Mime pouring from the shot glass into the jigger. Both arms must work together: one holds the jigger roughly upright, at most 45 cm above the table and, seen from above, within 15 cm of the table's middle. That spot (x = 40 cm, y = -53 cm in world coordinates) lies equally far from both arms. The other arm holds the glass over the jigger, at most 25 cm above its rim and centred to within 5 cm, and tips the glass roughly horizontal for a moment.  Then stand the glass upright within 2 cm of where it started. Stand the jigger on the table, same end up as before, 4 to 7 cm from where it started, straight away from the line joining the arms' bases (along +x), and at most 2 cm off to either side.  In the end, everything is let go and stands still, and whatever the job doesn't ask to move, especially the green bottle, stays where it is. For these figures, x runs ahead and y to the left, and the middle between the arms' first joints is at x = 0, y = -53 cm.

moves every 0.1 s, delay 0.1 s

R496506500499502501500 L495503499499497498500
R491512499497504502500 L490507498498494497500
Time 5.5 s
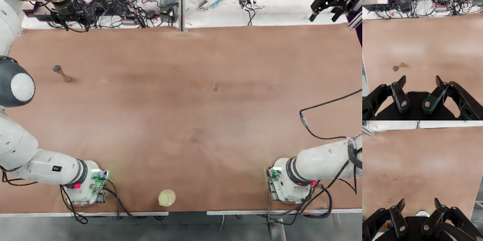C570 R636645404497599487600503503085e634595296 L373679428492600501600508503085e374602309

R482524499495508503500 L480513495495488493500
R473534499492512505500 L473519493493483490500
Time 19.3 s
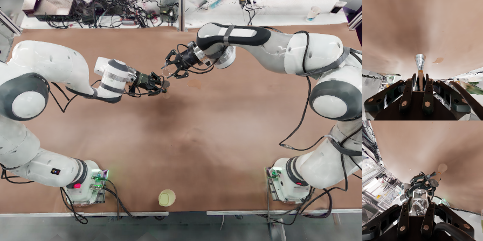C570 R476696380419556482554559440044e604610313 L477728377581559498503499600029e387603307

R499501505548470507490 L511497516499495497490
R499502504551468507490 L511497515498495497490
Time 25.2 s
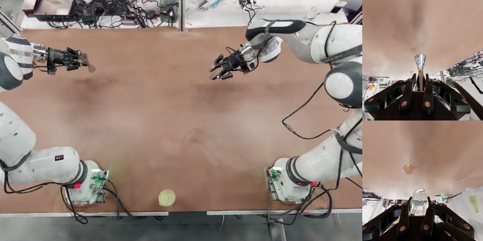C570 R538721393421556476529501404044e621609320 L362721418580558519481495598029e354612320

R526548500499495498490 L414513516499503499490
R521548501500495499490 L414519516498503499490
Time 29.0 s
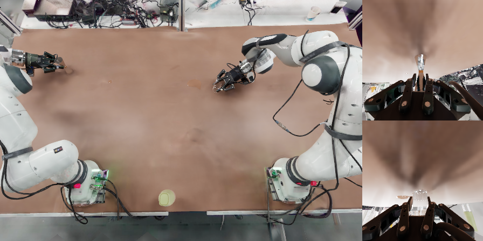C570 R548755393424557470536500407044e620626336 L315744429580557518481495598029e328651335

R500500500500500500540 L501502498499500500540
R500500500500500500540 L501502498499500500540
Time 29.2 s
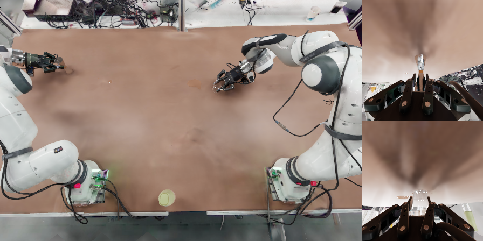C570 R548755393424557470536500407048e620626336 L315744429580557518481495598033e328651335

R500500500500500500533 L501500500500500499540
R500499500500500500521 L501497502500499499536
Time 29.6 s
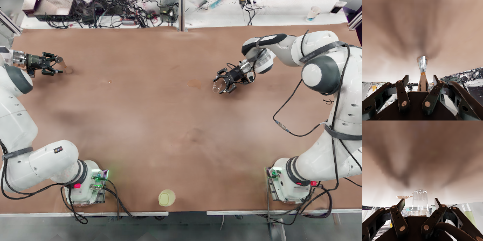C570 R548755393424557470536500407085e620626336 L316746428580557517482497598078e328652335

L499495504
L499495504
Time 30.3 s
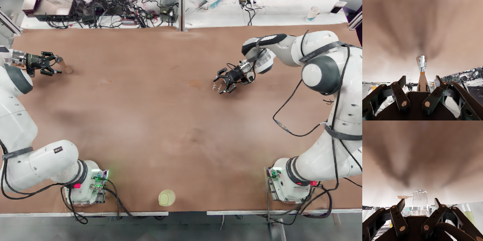C570 R548755393424557470536500407085e620626336 L316745428580558517482496598085e328652335

L500497502
R506495502 L494493500
R513490504 L487488499
R526478510 L473476495
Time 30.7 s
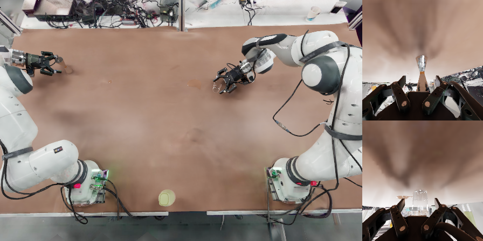C570 R549755393424558470536500407085e620626336 L315745429580558517482496598085e328652335

R537465513 L460466491
R544449514 L453458488
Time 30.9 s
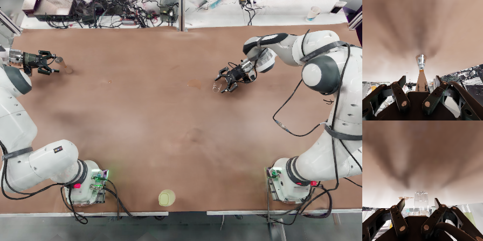C570 R552755395425559471536500407085e621626336 L312742428580557518481496598085e327652334

R547438513499500503500 L450454487
R540440508499500503500 L459461490
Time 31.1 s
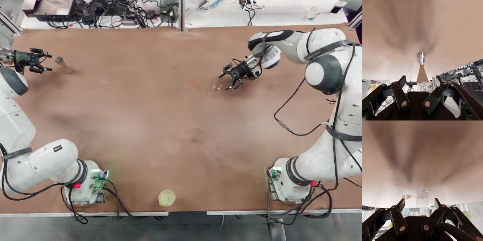C570 R558750399425559471536499407085e623624335 L305734426580557519480496598085e323652332

R531447504 L469470494
R518462498 L482484498
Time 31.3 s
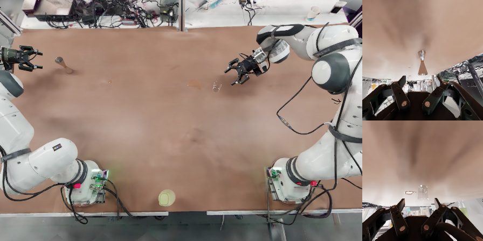C570 R565742402425559471536500407085e626621333 L298726424580556519480496598085e320652329

R510473494 L491493500
R504483492 L497501502
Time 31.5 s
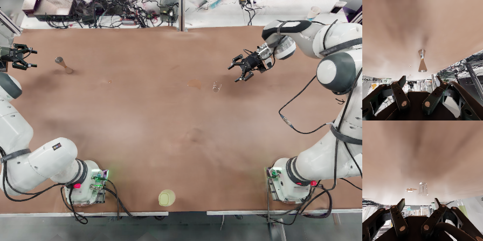C570 R568738403424559471535500407085e627619332 L295723424580557519479496598085e319653328

R502488491 L499503501
R502489491 L499504500
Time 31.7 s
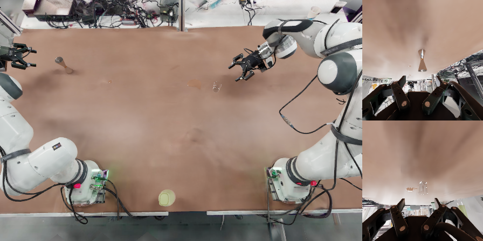C570 R568736403425559471536500407085e628618331 L294722424580557519480496598085e318655328

R502489491 L499503500
R502489491 L499502499
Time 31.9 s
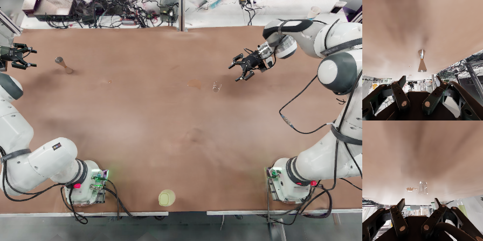C570 R568736403425559471536500407085e628618331 L295723424580557519480496598085e318655328

R502489491
R502489492
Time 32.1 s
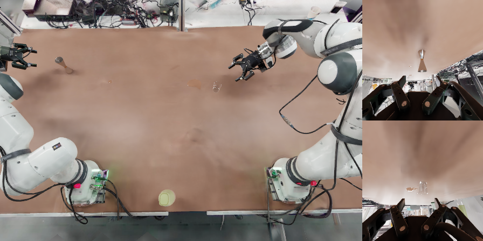C570 R568736403425559471536500407085e628618331 L295723424580557519480496598085e318656328

R503490493
R503491494
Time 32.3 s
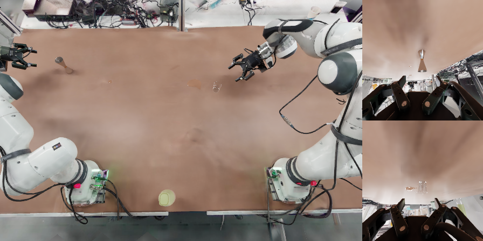C570 R568735402424558470536499407085e628618331 L295723424580557519480496598085e318656328

R503493494
R502494494
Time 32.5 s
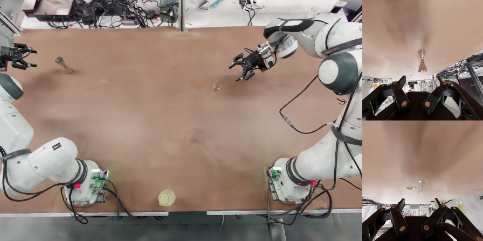C570 R568735402424558470536500407085e628618331 L294723424580557518481496598085e318656328

R502494495
R502495495
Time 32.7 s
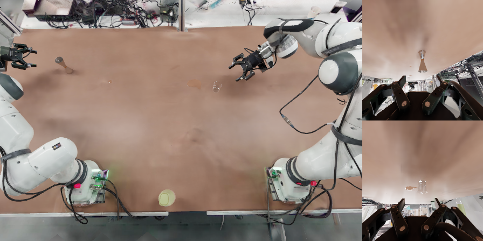C570 R568735402424558470536499407085e628617331 L294723424580557518481496598085e318656328

R502495496
R502496496
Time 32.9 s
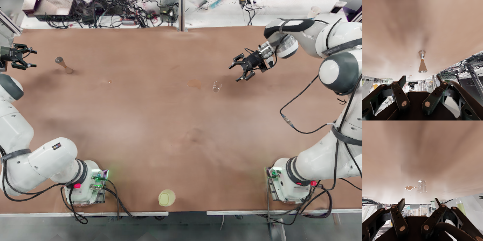C570 R568734402424558470536499407085e628617330 L294723424580557518481496598085e318656328

R501496497
R501496497
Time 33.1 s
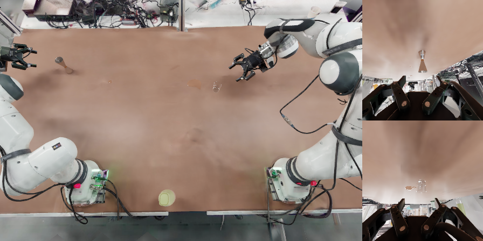C570 R568734401424558470536499407085e628617330 L294723424580557518481496598085e318657328

R501496497
R501496497
R501496497
R501497498
R500498498
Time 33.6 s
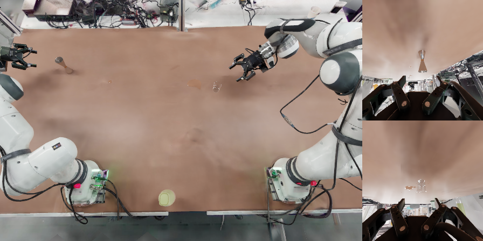C570 R569734401424558470536499407085e628617330 L294723424580557518481496598085e318657328

hold
hold
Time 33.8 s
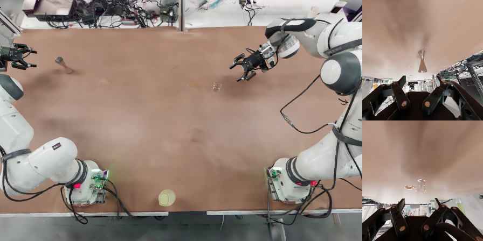C570 R569733401424557470536499407085e628616330 L294723424580557518481496598085e318657328

hold
hold
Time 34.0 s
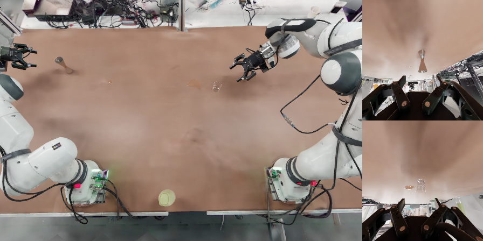C570 R569733401424557470536499407085e629616330 L294723424580557518481496598085e318657328

hold
hold
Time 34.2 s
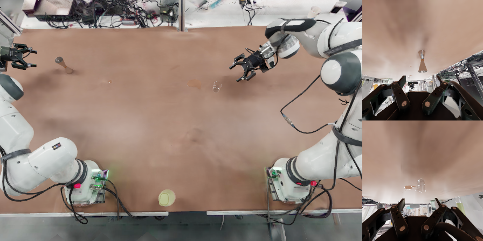C570 R569733400424557470536499407085e629616330 L294723424580557518481496598085e318657328

hold
hold
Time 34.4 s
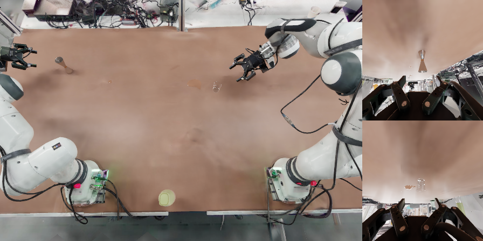C570 R568733400424557470536499407085e629616330 L294723424580557518481496598085e318657328

hold
hold
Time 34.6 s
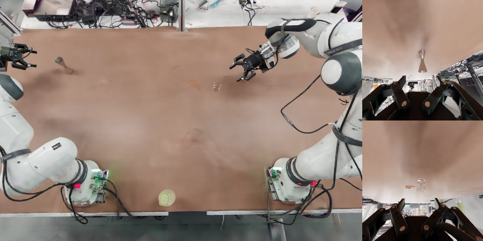C570 R569733401424557470536499407085e629616330 L294723424580557518481496598085e318657328

hold
hold
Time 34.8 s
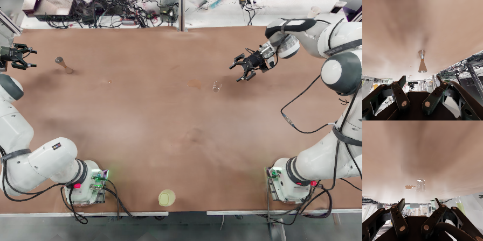C570 R569733401424557470536499407085e629616330 L294723424580557518481496598085e318657328

hold
hold
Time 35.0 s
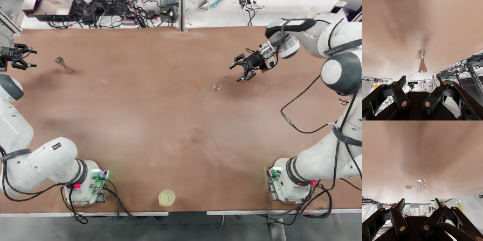C570 R569733401424557470536499407085e629616330 L294723424580557518481496598085e318657328

hold
hold
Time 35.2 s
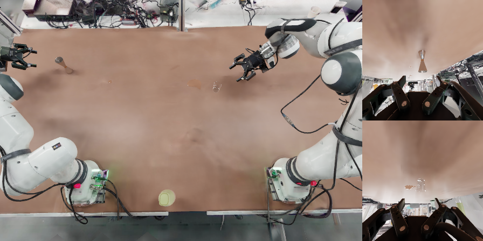C570 R569733401424557470536499407085e629616330 L294723424580557518481496598085e318657328

hold
hold
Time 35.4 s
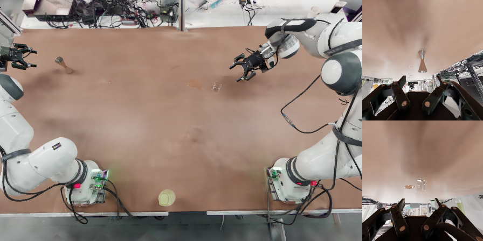C570 R569733401424557470536499407085e629616330 L294723424580557518481496598085e318657328

done
